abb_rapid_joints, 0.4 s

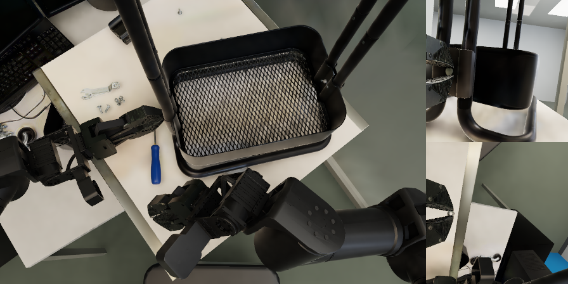R joints -58 -32 66 -140 8 44 69, 284 111 102, -3 62 -79, 65 61 45, 8. L joints -29 58 -40 -87 -30 -46 6, 499 117 101, 44 -90 -4, -13 -2 -99, 12. Camera 226 -4 806, 29 1 -96, 2 -100 0
T_ROB_R: MoveAbsJ [-57.7,-31.9,65.9,-139.6,7.7,44.1,69.4], vmax, fine, tool0;
T_ROB_R: g_MoveTo 8.2;
T_ROB_L: MoveAbsJ [-29.5,57.8,-39.6,-87.3,-30.0,-45.8,5.7], vmax, fine, tool0;
T_ROB_L: g_MoveTo 11.7;

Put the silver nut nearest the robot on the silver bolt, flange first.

T_ROB_R: MoveAbsJ [-55.3,-40.9,59.6,-138.0,6.1,17.8,63.6], vmax, fine, tool0;
T_ROB_R: g_MoveTo 0.0;
T_ROB_L: g_MoveTo 0.0;
